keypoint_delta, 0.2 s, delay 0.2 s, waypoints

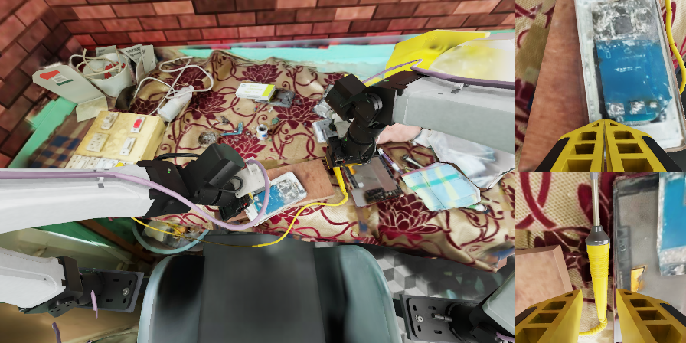R 205 499 269, 0 100 3, 99 -1 12, 29. L -43 508 180, 50 84 21, 39 0 -92, 0. Camera 547, -3 89 44, 100 4 0

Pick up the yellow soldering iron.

R499506501496500489504501491 L500502499496502499496502499
